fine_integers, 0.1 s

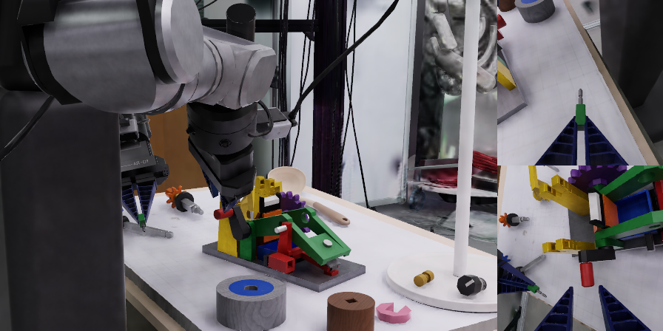R 193 12 117, 35 60 -72, 19 -80 -58, 29. L 133 192 53, -15 -82 -55, -95 28 -16, 9. Camera -261 -909 385, 47 86 -21, 88 -48 0
19289,1201,11689,-24378,-838,-5219,2899,13268,19245,5337,12959,-18950,8869,926

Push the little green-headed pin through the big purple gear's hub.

20484,595,12796,-24488,-1272,-4975,2962,13568,19331,5831,12464,-19473,9103,0
